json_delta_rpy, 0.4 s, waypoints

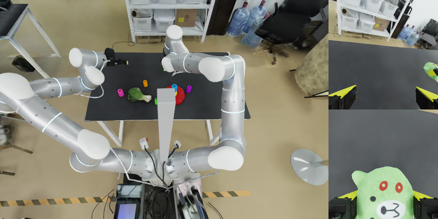R 758 -62 70, 20 9 -98, 31 -95 -2, 66. L 690 277 169, 57 -49 -66, -32 -87 38, 85. Camera -182 -13 1023, 49 -2 -87, -1 -100 1

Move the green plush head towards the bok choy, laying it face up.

{"right": {"position": {"x": -55.8, "y": 91.5, "z": -10.5}, "rotation": {"roll": -1.3, "pitch": 0.2, "yaw": -15.5}, "grip": 0.30}}
